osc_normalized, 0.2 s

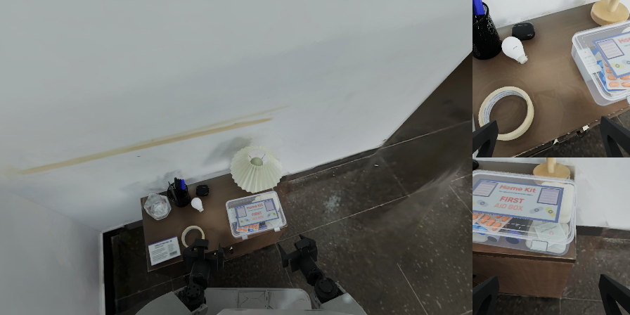R 332 -137 94, 80 33 -50, 38 -92 1, 88. L 310 175 137, 80 -5 -60, -7 -100 -1, 89. Base. Camera 159 59 1020, 51 1 -86, 1 -100 -1

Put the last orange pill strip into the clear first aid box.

[-0.016, -0.017, 0.009, 0.000, 0.002, 0.015, -1.00, 0.000, 0.000, 0.000, 0.000, 0.000, 0.000, -1.00, 0.000, 0.000, 0.000]
